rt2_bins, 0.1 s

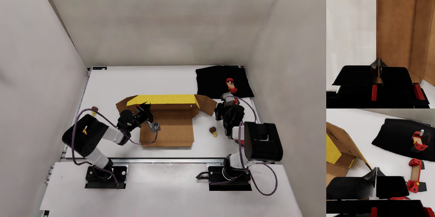R 350 -282 77, 90 27 -33, 29 -96 -1, 0. L 337 91 159, 72 -69 -7, -10 -1 -100, 3. Camera -209 2 946, 54 2 -84, 1 -100 -2

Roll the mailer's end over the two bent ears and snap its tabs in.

0 122 135 127 128 126 123 255 128 128 128 128 128 128 255
